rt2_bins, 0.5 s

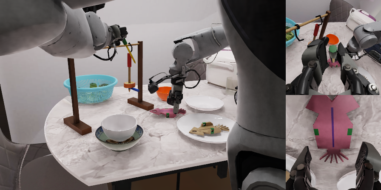R 418 -155 30, 5 6 -100, 75 -66 0, 84. L 453 89 345, 52 -85 -8, -78 -51 35, 13. Camera -193 560 407, 71 -63 -32, -66 -75 0

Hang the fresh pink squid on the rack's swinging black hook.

0 128 128 121 128 128 129 161 128 128 128 128 128 128 255
